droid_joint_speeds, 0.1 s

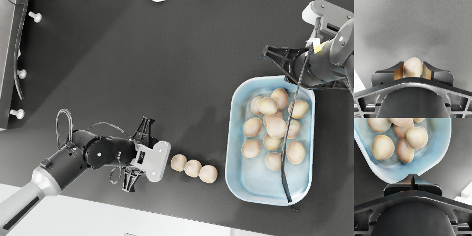R joints 16 117 -78 49 47 1, 398 -62 71, 15 60 -79, 23 75 62, 0. L joints -15 87 -41 1 45 88, 232 243 38, 7 -1 -100, 97 -23 7, 35. Camera 172 -218 693, 19 53 -83, 12 -85 -52

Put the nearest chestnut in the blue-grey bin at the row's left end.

[0.01, 0.01, -0.02, -0.01, 0.00, 0.02, 1.00, 0.00, 0.15, -0.04, -0.02, 0.00, 0.00, 0.80]
